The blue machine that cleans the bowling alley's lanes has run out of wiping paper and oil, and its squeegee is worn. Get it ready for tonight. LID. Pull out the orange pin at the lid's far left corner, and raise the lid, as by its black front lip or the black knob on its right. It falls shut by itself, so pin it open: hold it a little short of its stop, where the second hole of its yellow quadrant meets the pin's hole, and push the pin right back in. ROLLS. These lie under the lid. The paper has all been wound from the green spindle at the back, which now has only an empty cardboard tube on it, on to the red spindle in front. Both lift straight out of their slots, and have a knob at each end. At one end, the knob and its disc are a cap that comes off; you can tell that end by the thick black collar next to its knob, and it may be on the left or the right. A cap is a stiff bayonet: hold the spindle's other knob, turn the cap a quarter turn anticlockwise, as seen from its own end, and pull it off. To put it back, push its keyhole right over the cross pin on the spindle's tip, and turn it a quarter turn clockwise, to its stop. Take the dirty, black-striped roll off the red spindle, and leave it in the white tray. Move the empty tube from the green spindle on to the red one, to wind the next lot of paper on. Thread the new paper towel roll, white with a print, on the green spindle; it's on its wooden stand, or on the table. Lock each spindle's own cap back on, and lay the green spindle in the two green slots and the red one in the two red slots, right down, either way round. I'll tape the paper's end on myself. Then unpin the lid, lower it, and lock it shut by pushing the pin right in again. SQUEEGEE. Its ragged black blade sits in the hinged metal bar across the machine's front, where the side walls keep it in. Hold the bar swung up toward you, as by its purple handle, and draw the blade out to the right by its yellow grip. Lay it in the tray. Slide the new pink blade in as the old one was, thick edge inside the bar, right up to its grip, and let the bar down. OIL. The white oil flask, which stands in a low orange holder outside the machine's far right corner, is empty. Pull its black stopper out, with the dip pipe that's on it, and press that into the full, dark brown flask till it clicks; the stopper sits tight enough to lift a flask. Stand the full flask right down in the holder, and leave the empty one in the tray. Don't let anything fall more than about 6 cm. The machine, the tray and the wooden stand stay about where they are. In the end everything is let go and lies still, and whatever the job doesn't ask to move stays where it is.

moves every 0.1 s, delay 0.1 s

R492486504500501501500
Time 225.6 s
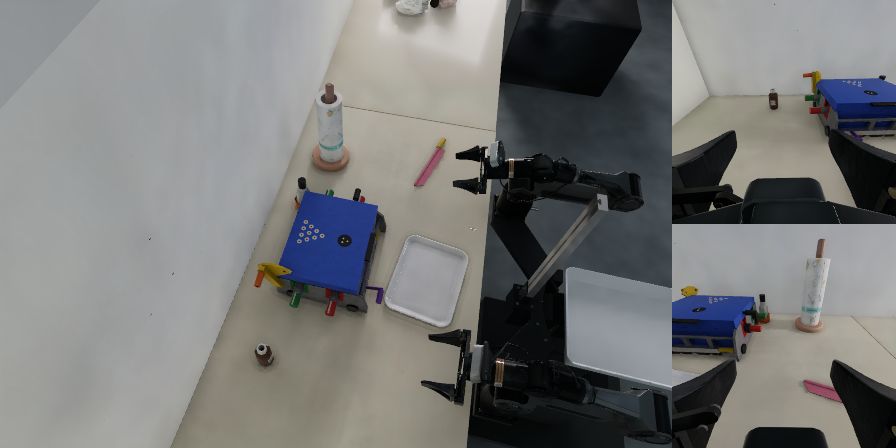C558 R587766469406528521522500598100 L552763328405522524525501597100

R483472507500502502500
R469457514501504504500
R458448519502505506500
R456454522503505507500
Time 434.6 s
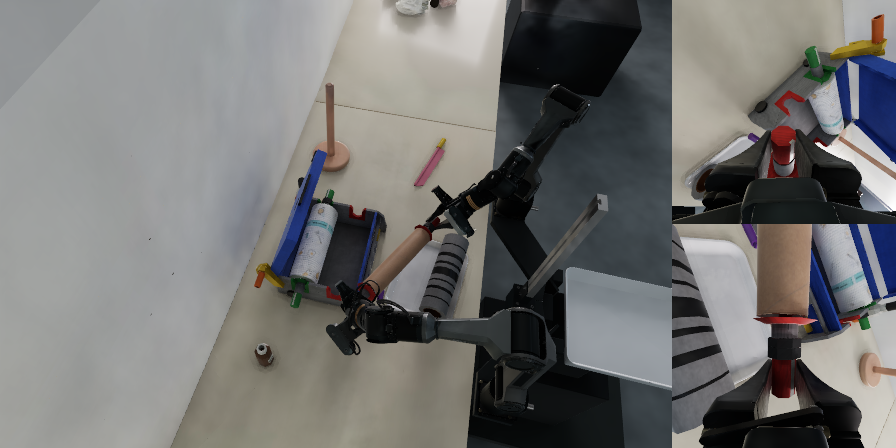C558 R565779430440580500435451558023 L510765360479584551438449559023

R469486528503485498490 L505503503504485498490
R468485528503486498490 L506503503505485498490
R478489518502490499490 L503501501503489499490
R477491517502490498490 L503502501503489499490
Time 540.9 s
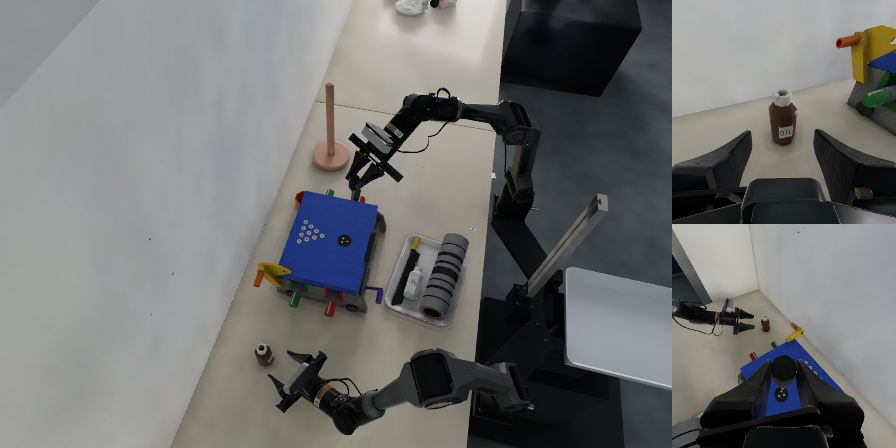C558 R509719418435555448436498577025 L466793333425533557560501580066

hold
hold
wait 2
L492504507
L483508514500500499500
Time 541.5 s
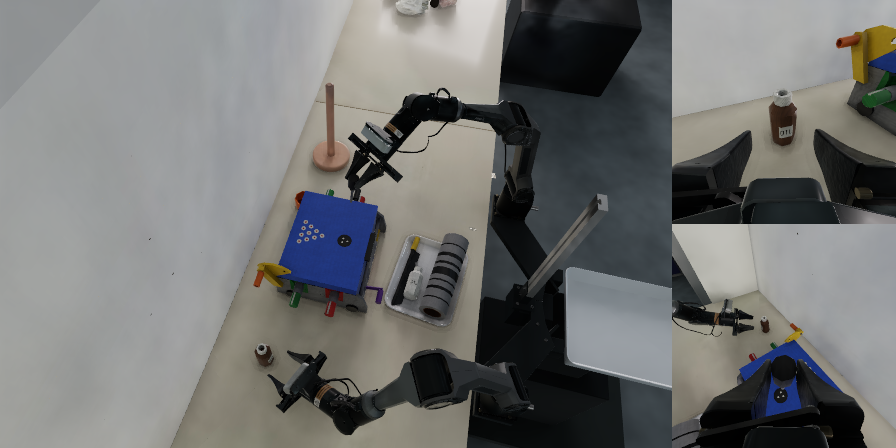C558 R509719419435555448437498577025 L465793333425533557560501580066

L479510518
L479511519
L482510515
L486509511
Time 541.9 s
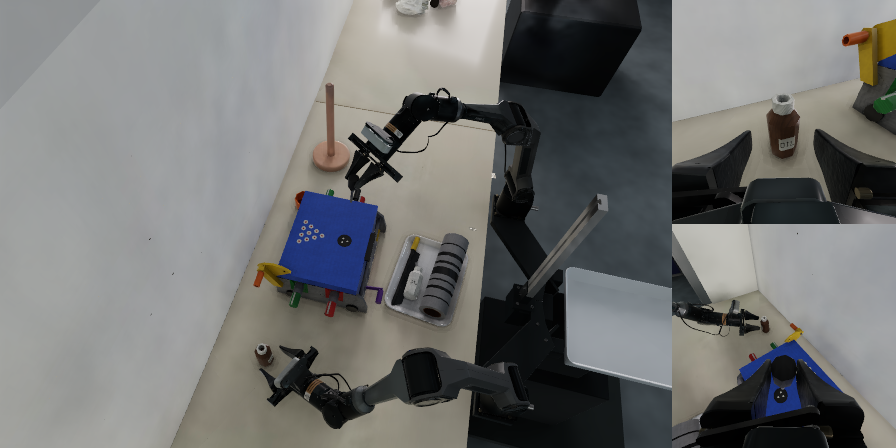C558 R509719419435555448437498577025 L460796338425532558561501579066

L489507508
L490506507
L491505506
L492505506
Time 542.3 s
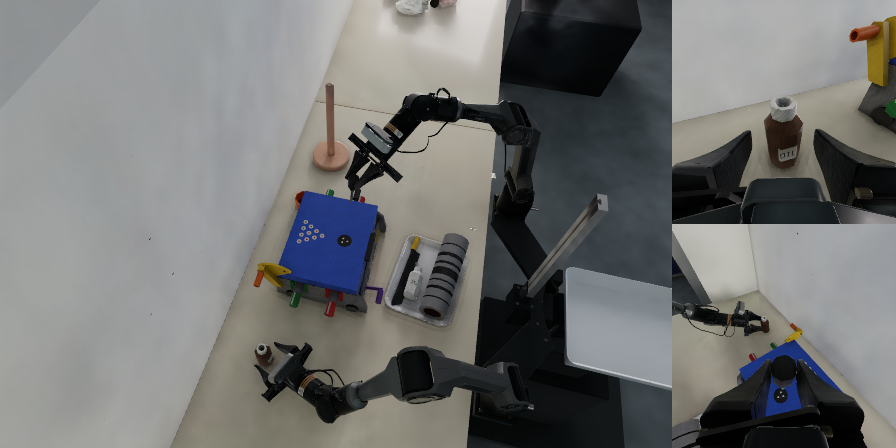C558 R509719419435555448437498577025 L456797340425533558561501579066

L493505506
L493505506
L494504505
L495503504
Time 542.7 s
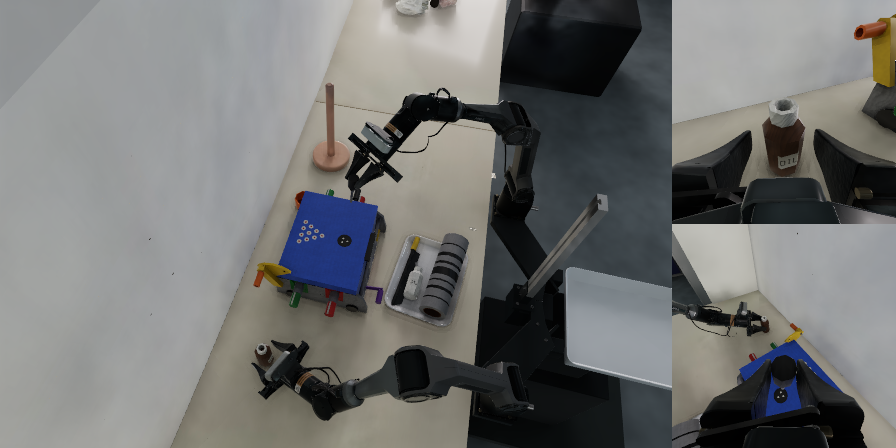C558 R509719419435555448437498577025 L454799342425533558561501579066

L496503502
L498502502
L498502501499498499460
L499502502499498499460
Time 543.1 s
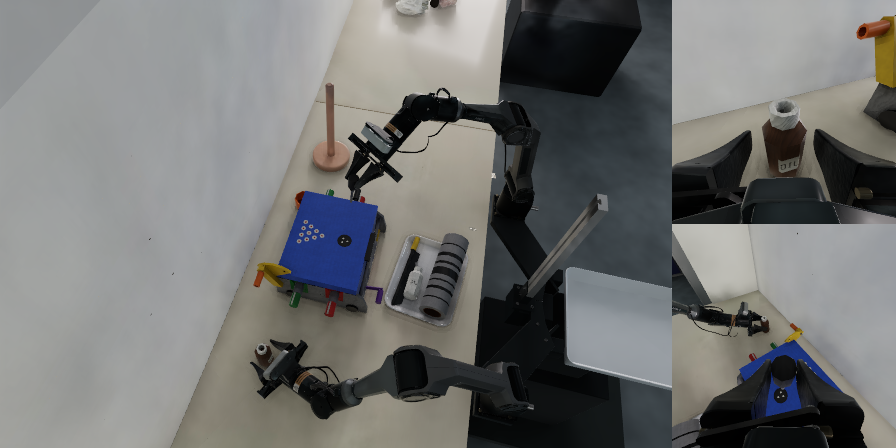C558 R509719419435555448437498577025 L453799342425533558561500579059

L499502502499498499460
L499502501499499500460
L500502501499500500460
L501502501499500500460
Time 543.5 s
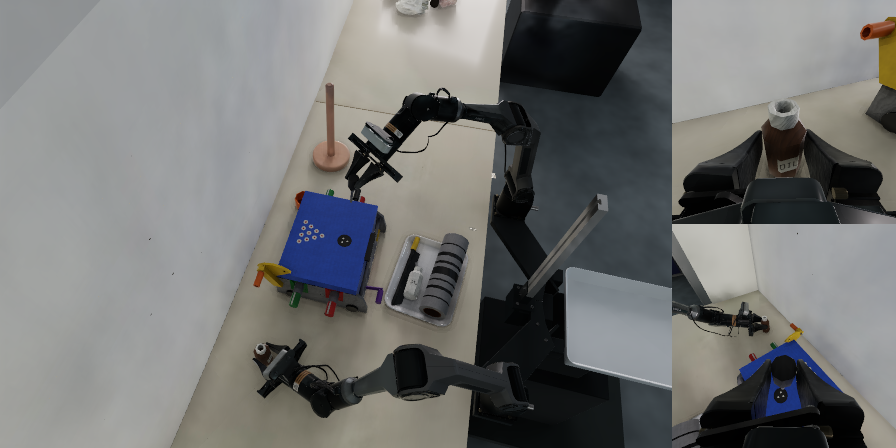C558 R509719419435555448437498577025 L453799342424533557560500580043

hold
hold
hold
hold
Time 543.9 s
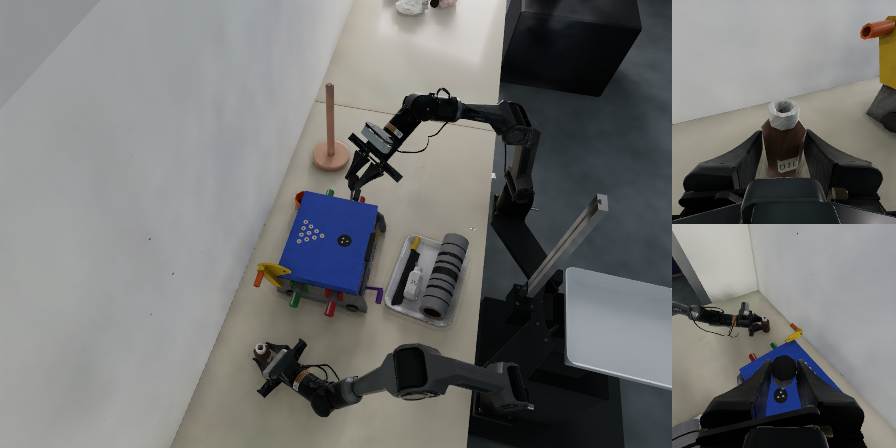C558 R509719419435555448437498577025 L453799343424533556560501580043

hold
L502487500
L502472500
L506461507500502499490
L508452514501504501490
L508458515502504502490
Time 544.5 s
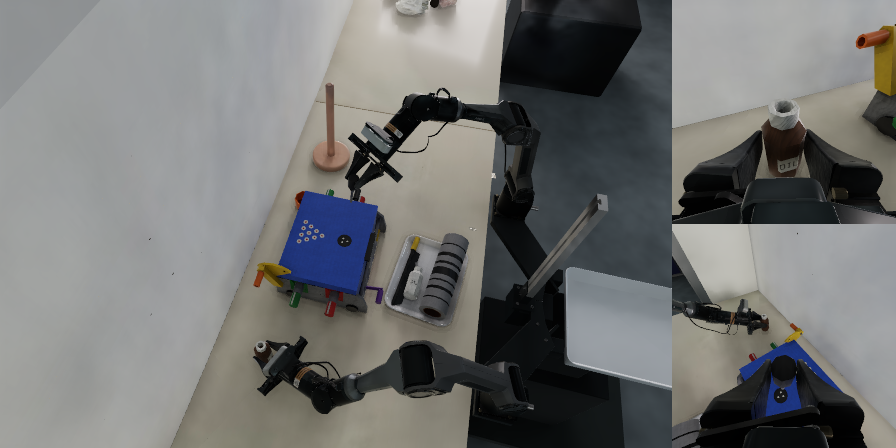C558 R509719419435555448437498577025 L454793343425536556560501580043

L512463521502506501490
L516467524501507501490
L518468526501507501490
L520466528501508501490
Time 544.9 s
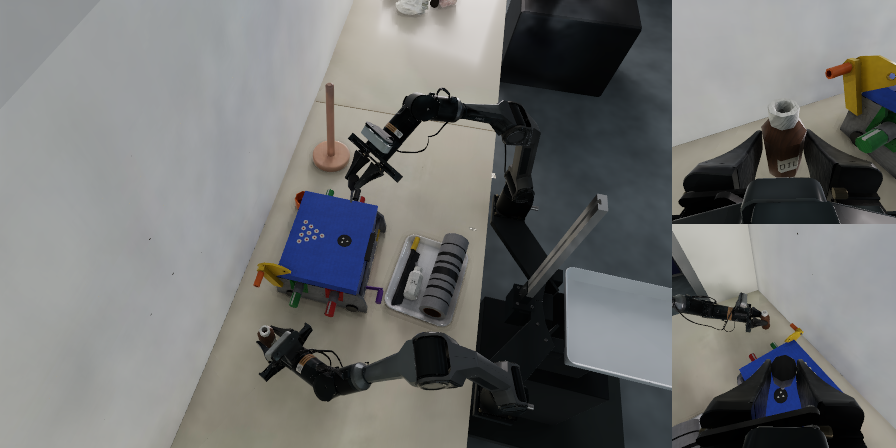C558 R509719419435555448437498577025 L458782351429535561565501576043

L521466529502508501490
L520467527502507501490
L521468527501508501490
L523469528501508501490
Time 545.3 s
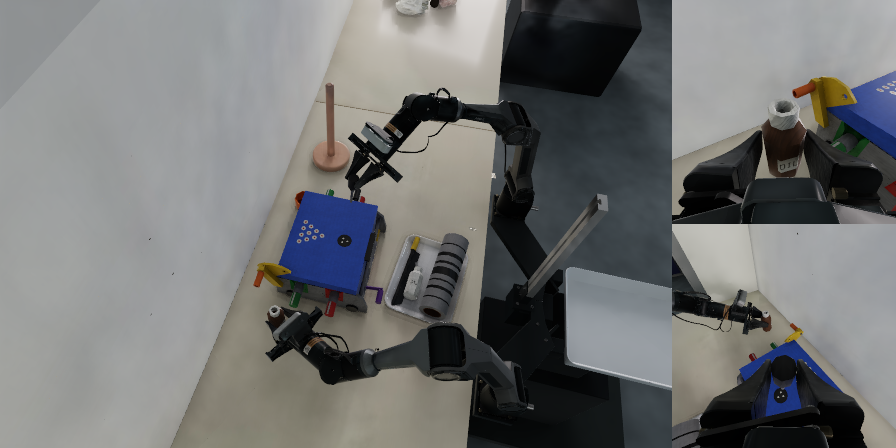C558 R509719419435555448437498577025 L464774359433535566570501571043

L522471527501508501490
L524473529502508501490
L525474531502509501490
L525476530502509501490
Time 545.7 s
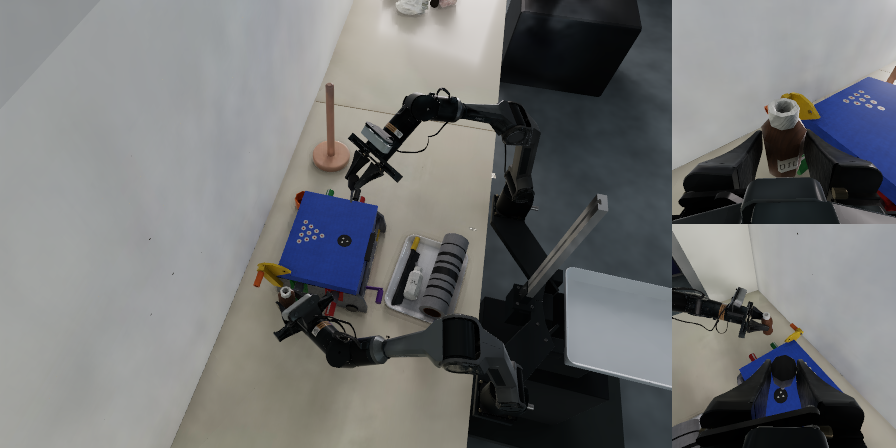C558 R509719419435555448437498577025 L471767368439534571576502565043

L526478532502510500490
L527481534502511500490
L527483534502510500490
L528485536502511500490
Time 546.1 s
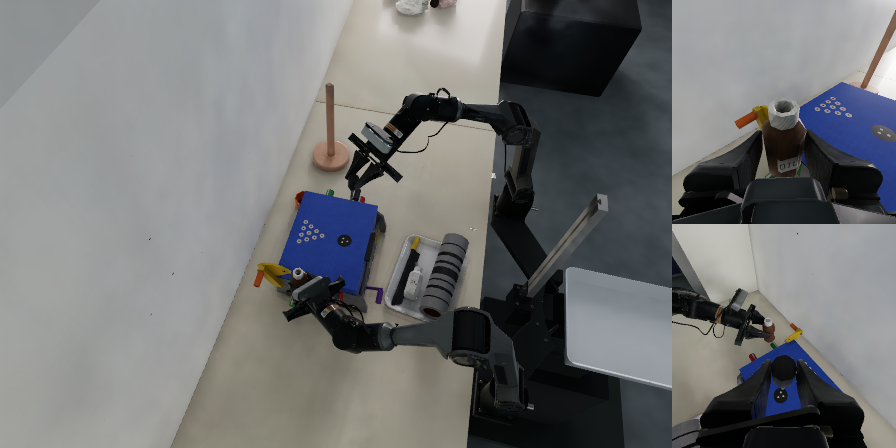C558 R509719419435555448437498577025 L479762380447535577583501556043

L529487537502511501490
L527488535502511500490
L527490535502511500490
L528491536502511500490
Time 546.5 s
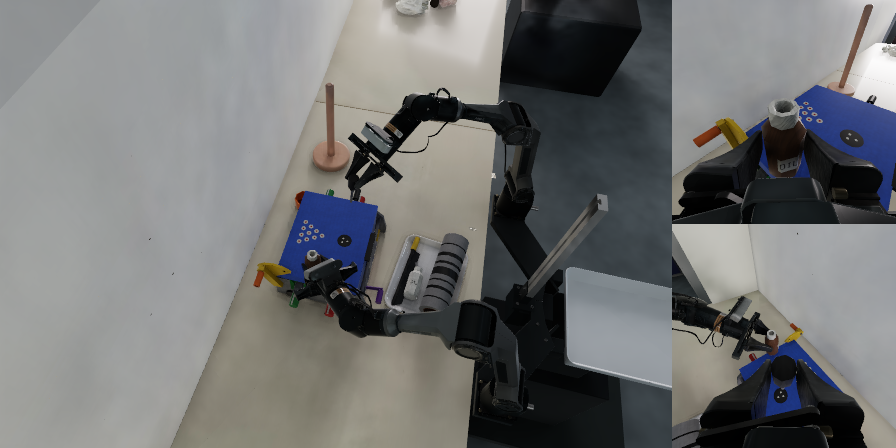C558 R509719419435555448437498577025 L487762390455535582588501548043

L526491534502510501490
R500503500 L526491535502510501490
R500506500499501500490 L526492535502510501490
R499508500 L524492533502509501490
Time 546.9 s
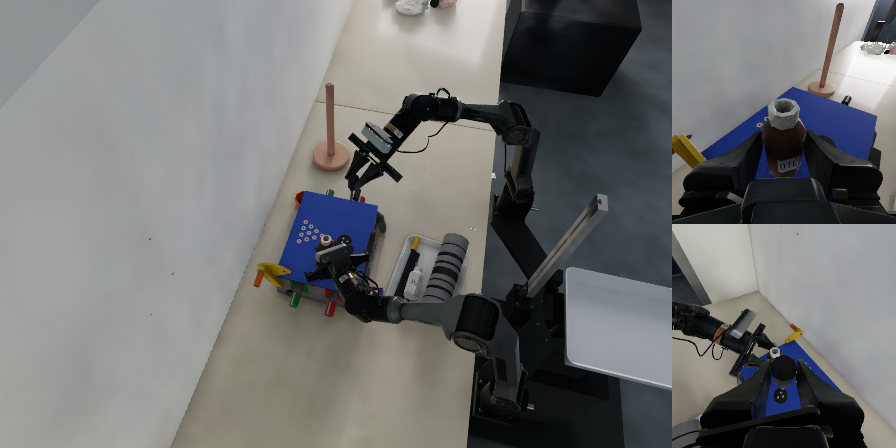C558 R509719419434554448437498577025 L495762401464536586592501538043

R500511501 L524493534502509501490
R502509501 L522493533502509501490
R503509500 L520494531502508501490
R503505500 L513494522502505501490
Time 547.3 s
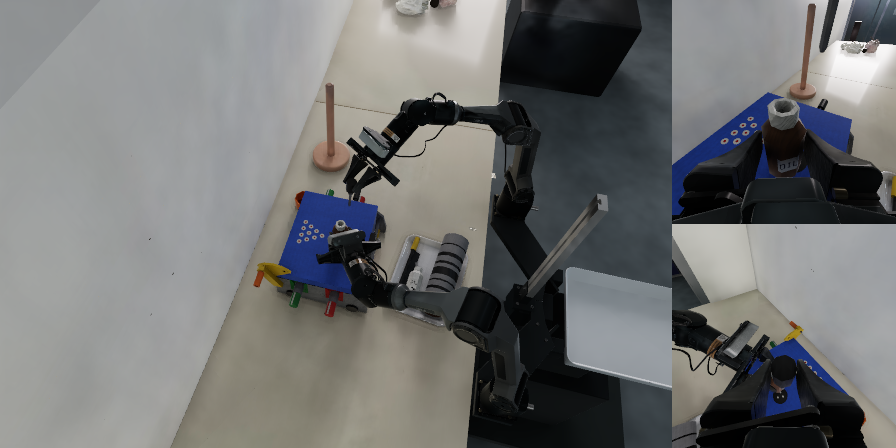C558 R508723419434555448437499578025 L504762412473535590596501528043

R503504500 L510498517502504500490
R503504500 L507500514502504500490
R503505500 L506501513502503500490
R503504500 L506499512502503501490
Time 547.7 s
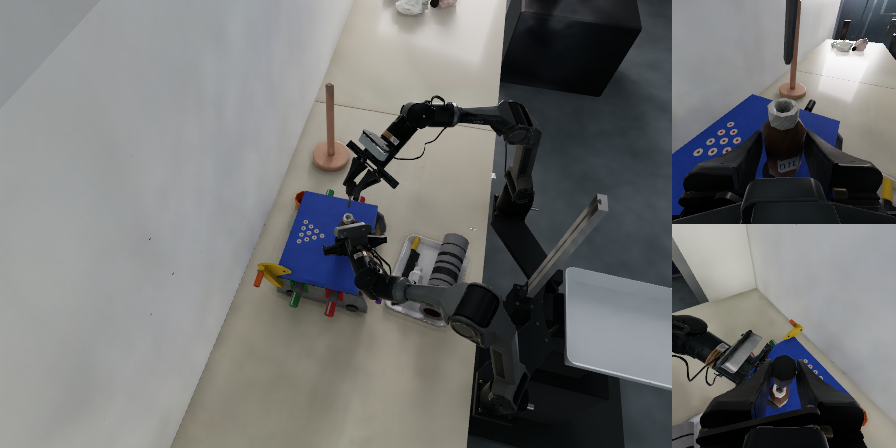C558 R508725419434554448437499578025 L509764417478536591597500524043

R504503500 L505497511503503501490
R504503500 L502498507503502501490
R504504500 L500499504
R503505500 L499500503
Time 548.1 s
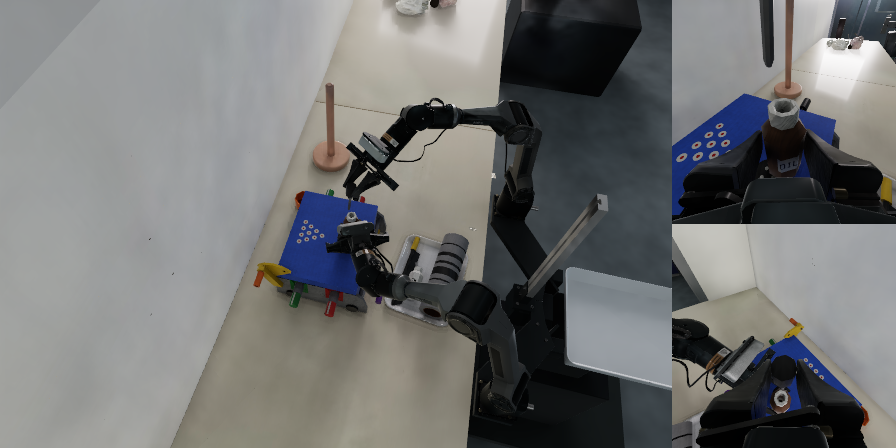C558 R508727419434554448437499578025 L510766420480536591598501521043

R503505500 L500501503
R503504500 L501502502
R504502500 L502501502
R504500500 L502501501
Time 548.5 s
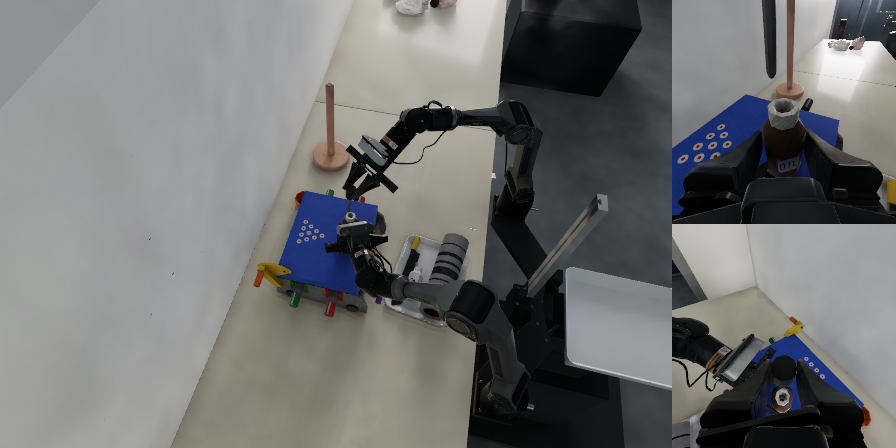C558 R507730419434554448437499578025 L510767420479534591598502522043

R504498500 L502501501
R504498500 L503501501
R504498500 L503500501
R503498500 L503501501
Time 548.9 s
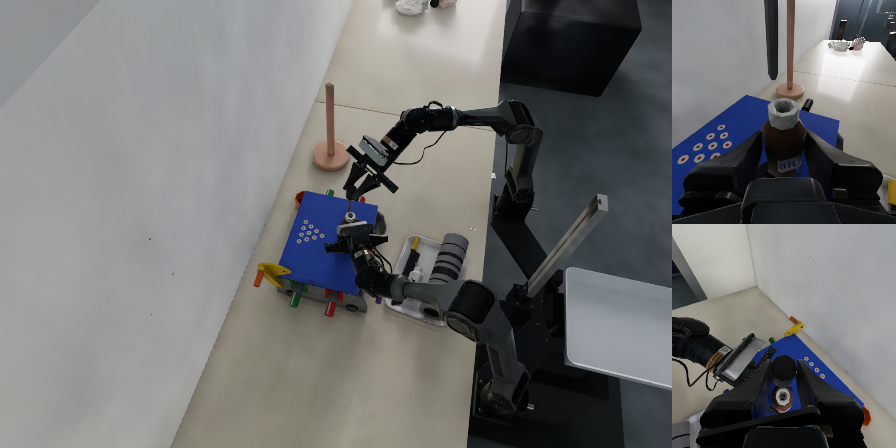C558 R508729419434554448437499578025 L510767420479534592598502522043

L502501501
hold
hold
hold
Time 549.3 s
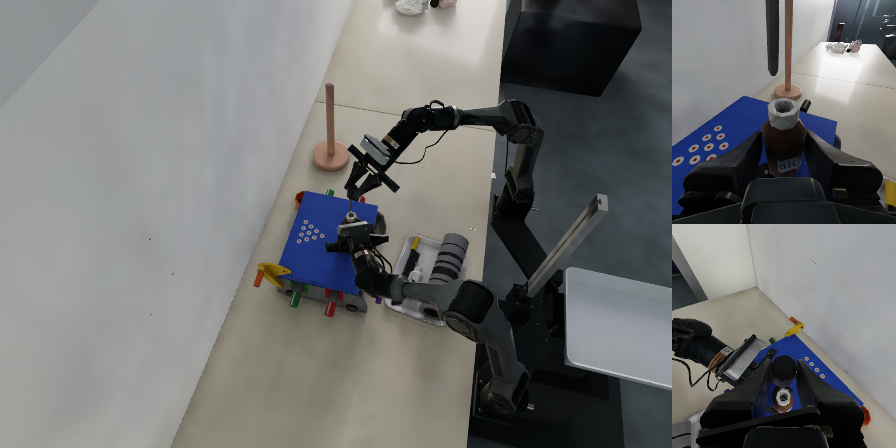C558 R508729419434554448437499578025 L511767421480533592598501521043

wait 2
R501504500501500499490
R501507500
R502509500502500498490
R501510502502500497490
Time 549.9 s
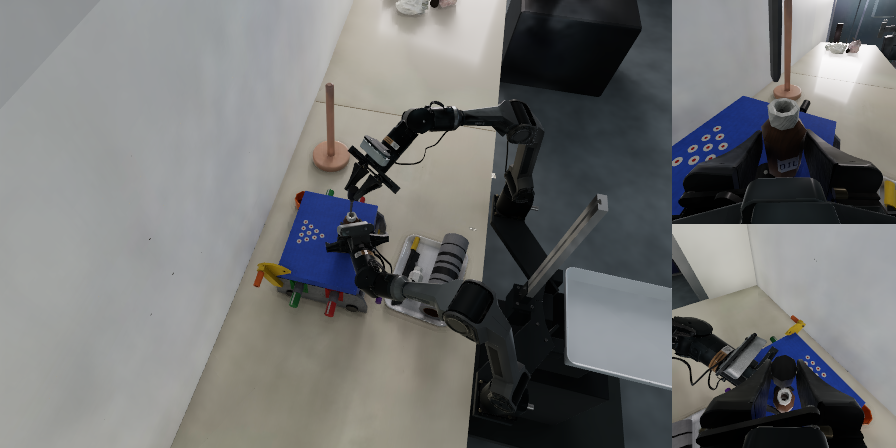C558 R509730419435555448437499578025 L511767421480533592598501521043

R501509502503500497490
R501510503503500497490
R501511503503500497490
R501509502502499497490
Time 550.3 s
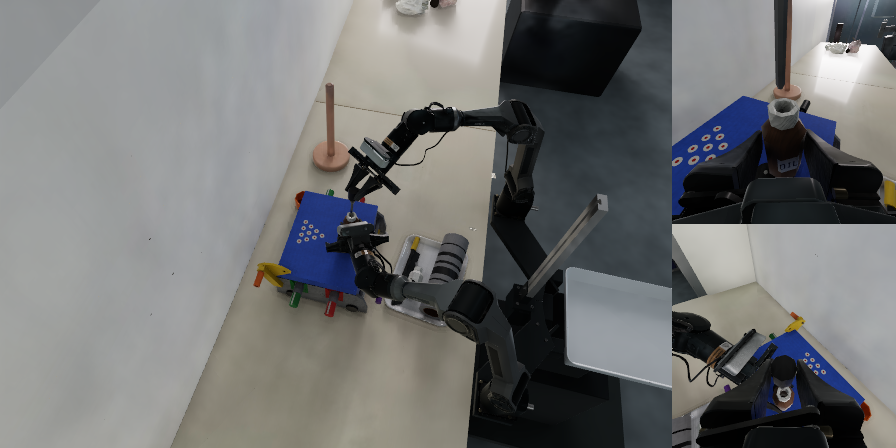C558 R509732419435556449437498578025 L511767421480533592598501521043

R501508501502499498490
R500507501
R500507501
R500507501
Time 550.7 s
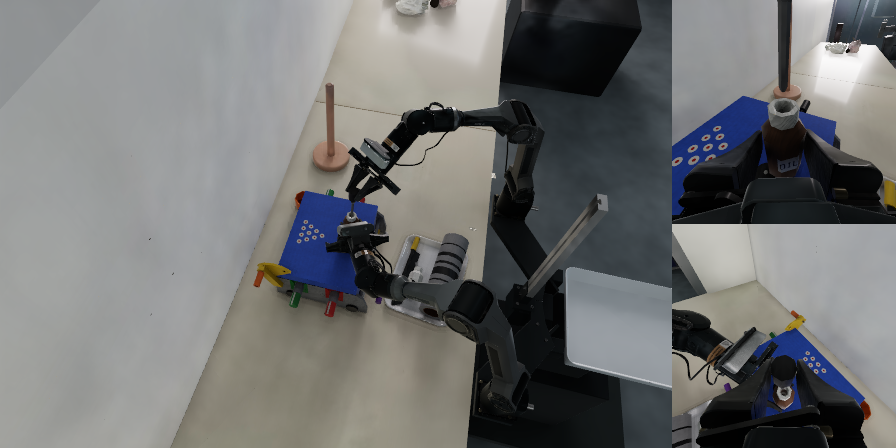C558 R509732419436557449437498578025 L511767421480533592598501521043

R500506501
R500505501
R500504500
R500503500
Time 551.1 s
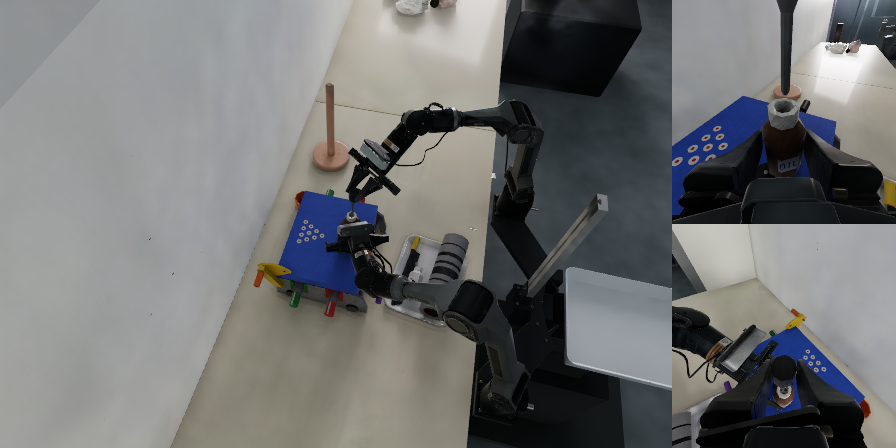C558 R510733419436558449436498577025 L511767421480533592598501521043

hold
hold
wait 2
R497504502499501500490
R494508504
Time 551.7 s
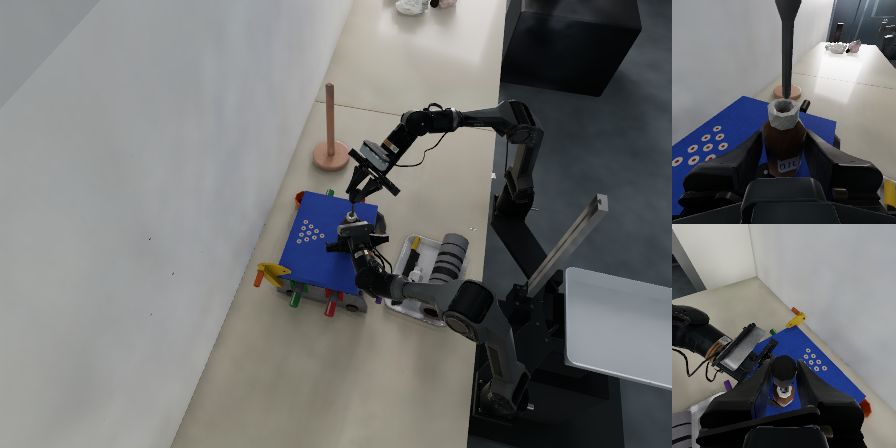C558 R510734419437559449436498577025 L511767421480533592598501521043

R495512503
R495513503
R496520503
R496527503
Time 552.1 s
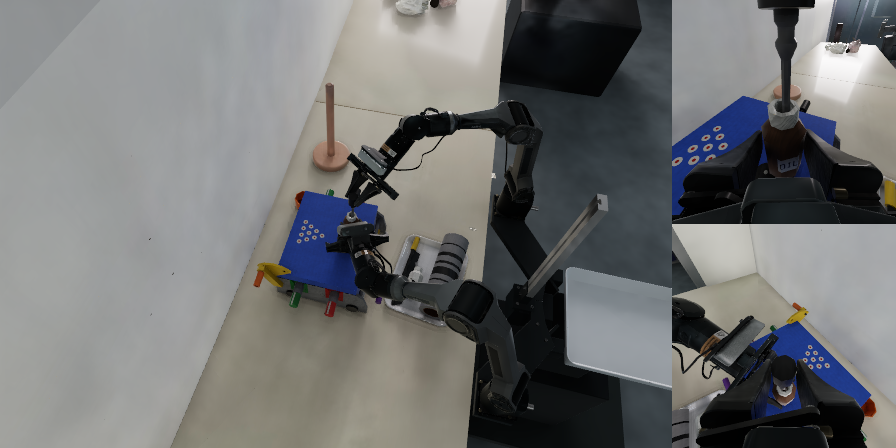C558 R509740419438560449436499577025 L511767421480533592598501520043

R496526502
R496521502
R496515502
R496513502
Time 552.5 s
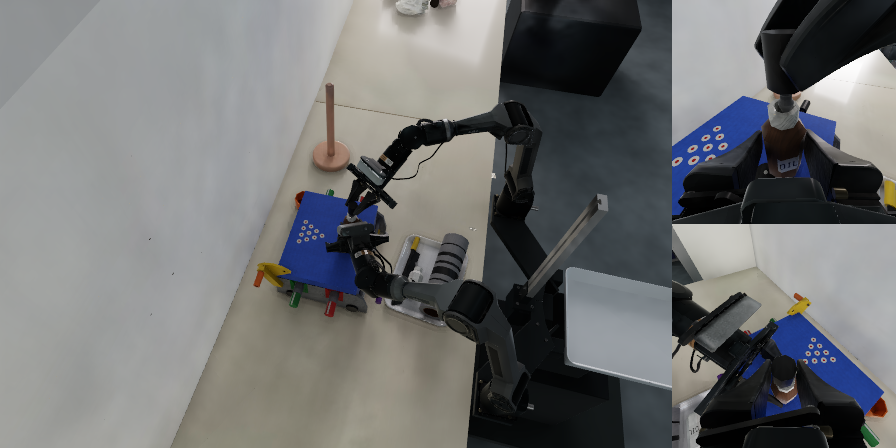C558 R509748419438559449436499577025 L511767421480533592598501520043

R497514501
R498516500
R498515500
R499517500
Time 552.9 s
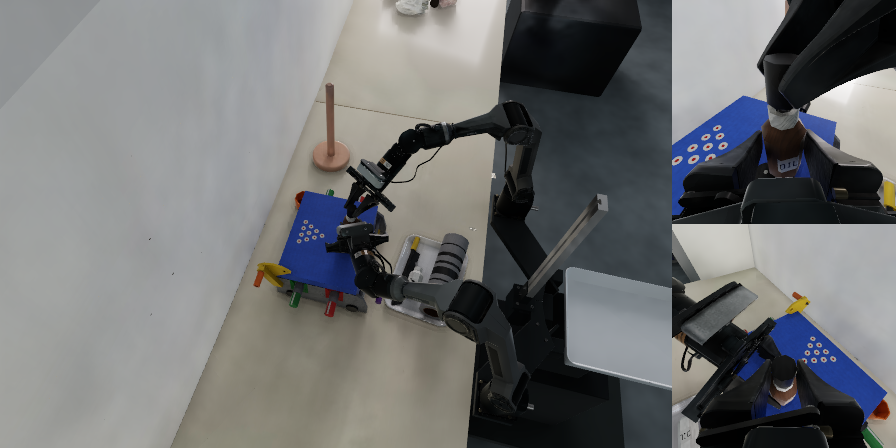C558 R509751420436558449436498577025 L510767421480533592598500521043

R499518501
R498514501
R499512502
R499509502
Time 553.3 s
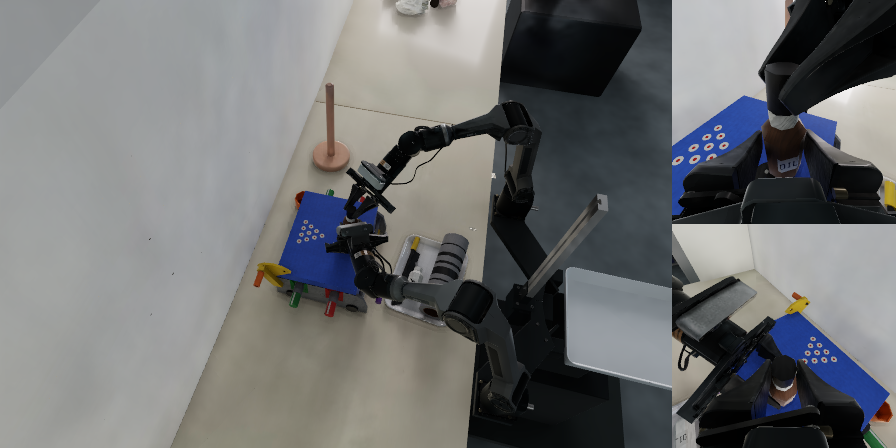C558 R509752420435556448436498577025 L510767421480533592598500521043

R500506501
R500504501
R500501501
R500499501
hold
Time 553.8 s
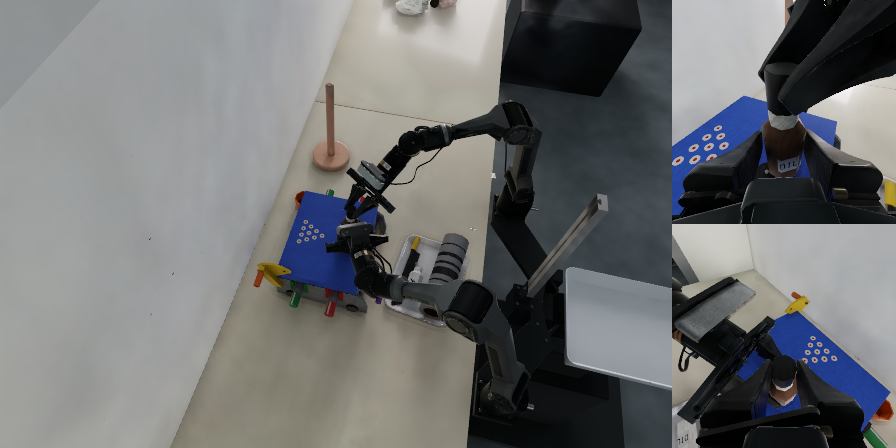C558 R509752420436557449437498578025 L510767421480533592598501521043

hold
hold
hold
L500500500500500499520
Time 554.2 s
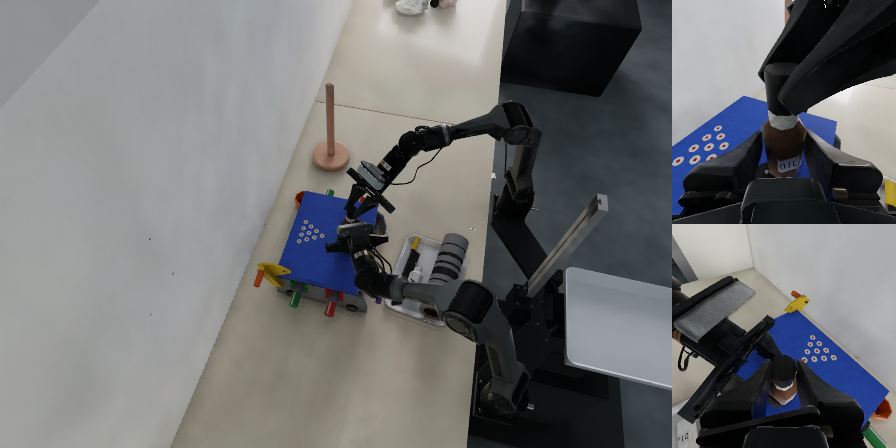C558 R509752420436558449437498578025 L510767421480533592598501521043

L500500500500500499520
L500500500500500500518
L500498500
L500496500
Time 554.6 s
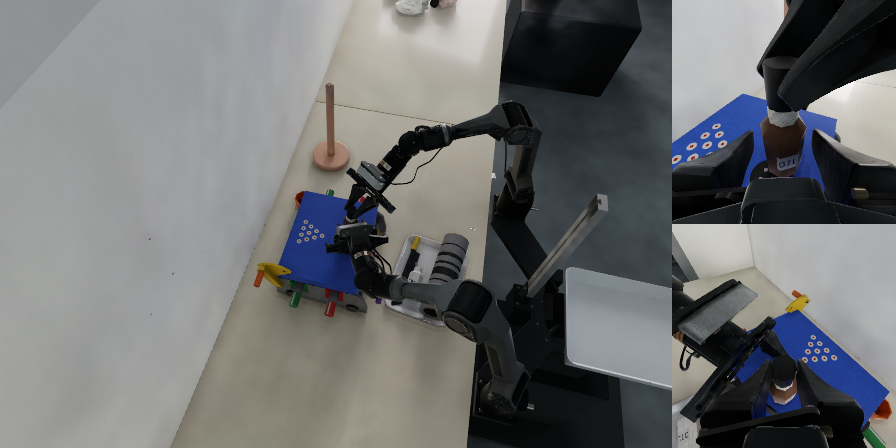C558 R509752419436558449437498577025 L510768421481534592598501520062

L500497500
L500497500
L502491486
L504485473
L504486475
R500493500 L504483470
